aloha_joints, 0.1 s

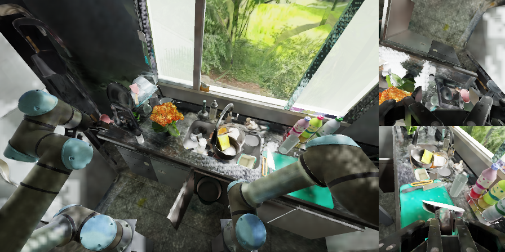R joints -1 -63 67 -63 -60 28, 258 -854 271, 51 44 -74, 76 -64 14, 23. L joints 73 -126 113 -103 -83 -16, 372 364 400, 43 0 -90, -2 100 0, 88. Camera -92 -57 959, 66 0 -75, 0 -100 0
[1.271, -2.192, 1.969, -1.789, -1.446, -0.277, 1.00, -0.016, -1.106, 1.169, -1.097, -1.054, 0.491, 0.26]

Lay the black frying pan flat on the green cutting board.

[1.271, -2.192, 1.969, -1.789, -1.446, -0.277, 1.00, -0.042, -1.065, 1.137, -1.059, -1.044, 0.448, 0.00]
